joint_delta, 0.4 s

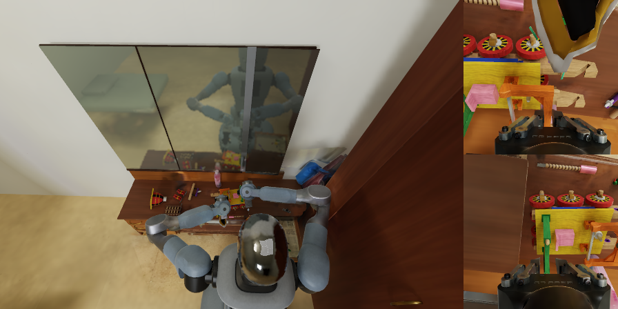R joints 28 68 -71 99 -40 12 -68, 541 25 184, 50 8 -86, -17 99 0, 25. L joints 6 -42 49 -112 73 -7 74, 533 178 126, 65 11 -75, -17 99 0, 13. Camera -124 76 1340, 66 2 -75, 3 -100 0

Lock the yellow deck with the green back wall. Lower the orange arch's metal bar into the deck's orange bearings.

R495503497492495502505501 L501500501502502501500487
